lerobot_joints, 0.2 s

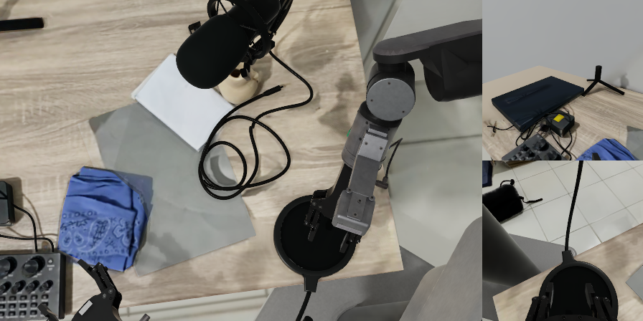R joints 1 54 -33 -125 3 24 65, 198 -50 77, -16 65 -74, 98 21 -2, 42. L joints 22 9 -1 -119 -7 22 -6, 466 220 140, 95 -13 -28, -13 -99 0, 70. Camera 244 124 982, 14 -22 -97, -84 -54 0
{"right_j1.pos": 1.0, "right_j2.pos": 54.0, "right_j3.pos": -32.5, "right_j4.pos": -125.0, "right_j5.pos": 2.7, "right_j6.pos": 24.2, "right_j7.pos": 65.0, "right_grip.pos": 60, "left_j1.pos": 21.6, "left_j2.pos": 8.7, "left_j3.pos": -0.8, "left_j4.pos": -118.6, "left_j5.pos": -6.8, "left_j6.pos": 22.2, "left_j7.pos": -5.8, "left_grip.pos": 100}

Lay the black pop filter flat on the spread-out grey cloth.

{"right_j1.pos": 10.1, "right_j2.pos": 49.8, "right_j3.pos": -41.5, "right_j4.pos": -122.7, "right_j5.pos": -0.7, "right_j6.pos": 25.1, "right_j7.pos": 68.1, "right_grip.pos": 56, "left_j1.pos": 21.6, "left_j2.pos": 8.7, "left_j3.pos": -0.8, "left_j4.pos": -118.6, "left_j5.pos": -6.8, "left_j6.pos": 22.2, "left_j7.pos": -5.8, "left_grip.pos": 100}
